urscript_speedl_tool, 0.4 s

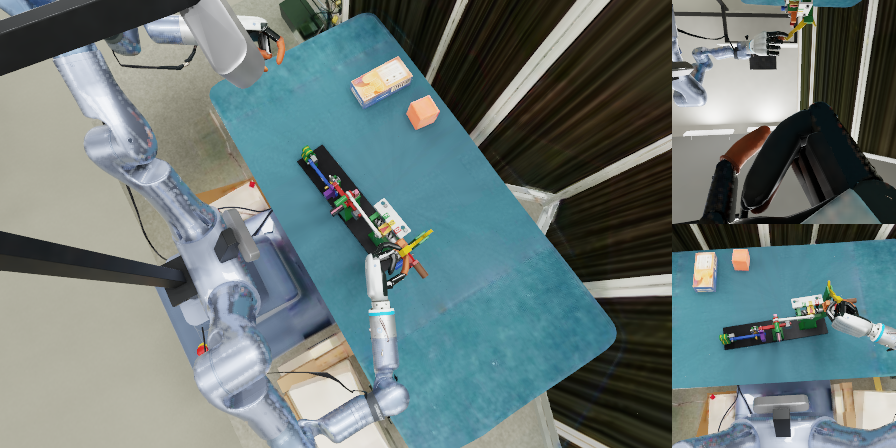R 163 800 123, 67 56 50, -60 0 80, 15, tips -34 96 110, -57 111 137, -43 77 79, -57 76 66, -73 78 56. L -145 649 527, 59 3 -81, 81 -1 59, 26, tips 13 94 119, 35 123 141, 30 83 80, 44 81 69, 59 84 56. Camera 1051, 0 97 24, 100 0 0

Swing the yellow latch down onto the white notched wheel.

speedl(in_tool([0.039, -0.002, 0.003, -0.01, -0.16, 0.00]), a=5) # right
rq_move(255) # right
set_thumb([0.000, 0.000, 0.000]) # right
set_index([0.000, 0.000, 0.000]) # right
set_middle([0.000, 0.000, 0.000]) # right
set_ring([0.000, 0.000, 0.000]) # right
set_little([0.000, 0.000, 0.000]) # right
speedl(in_tool([0.000, 0.000, 0.000, 0.00, 0.00, 0.00]), a=5) # left
rq_move(185) # left
set_thumb([0.000, 0.000, 0.000]) # left
set_index([0.000, 0.000, 0.000]) # left
set_middle([0.000, 0.000, 0.000]) # left
set_ring([0.000, 0.000, 0.000]) # left
set_little([0.000, 0.000, 0.000]) # left
